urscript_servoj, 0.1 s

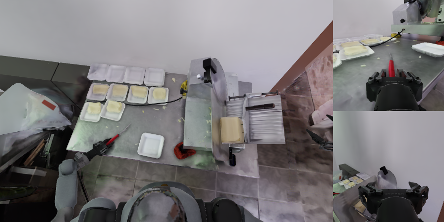R joints -154 29 152 82 64 -34 -81, 293 -577 597, 84 48 -26, 50 -87 3, 102. L joints 90 -49 -43 -76 -29 -14 61, 414 340 7, 63 -71 -31, -75 -66 0, 34. Camera 69 -23 1247, 41 -1 -91, -3 -100 0
servoj([-2.6915, 0.5037, 2.6504, 1.4289, 1.1216, -0.5973, -1.4219]) # right
rq_move(0) # right
servoj([1.5705, -0.8505, -0.7574, -1.3325, -0.5079, -0.2411, 1.0652]) # left
rq_move(169) # left

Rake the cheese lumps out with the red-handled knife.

rq_move(181) # left
